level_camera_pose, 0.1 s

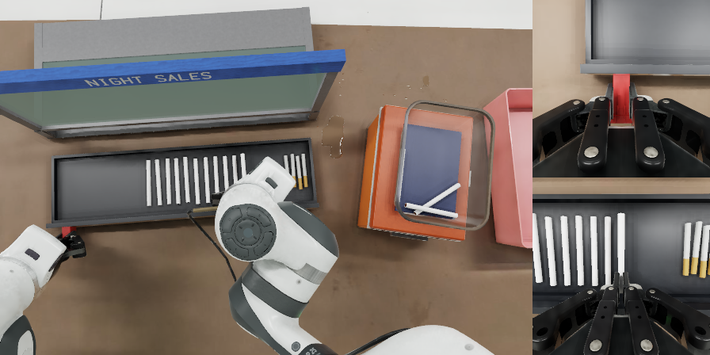R -26 826 94, -4 97 25, 100 2 8, 7. L -383 833 3, -3 94 34, 100 0 9, 18. Camera 877, 2 99 15, 100 -2 0
R493707274496597525600502508007 L404708251497594534600500509018

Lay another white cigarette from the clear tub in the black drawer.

R493710275498596528600500508000 L404708251497594534600500509000
